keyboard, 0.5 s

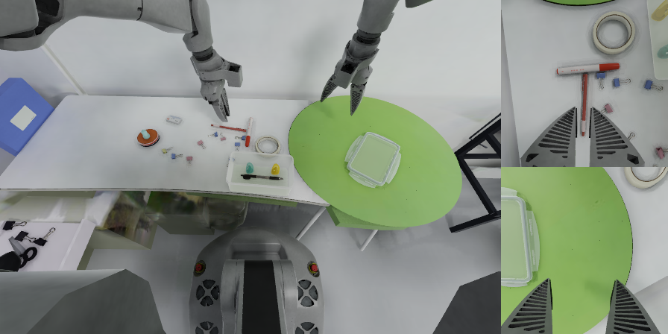R 318 498 589, 6 99 8, -80 0 60, 106. L -93 534 571, 14 99 6, -20 8 -98, 23. Base. Head 0 57. Camera 607, 0 84 54, 100 0 0

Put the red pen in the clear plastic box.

L> d2 f16 w2 e1
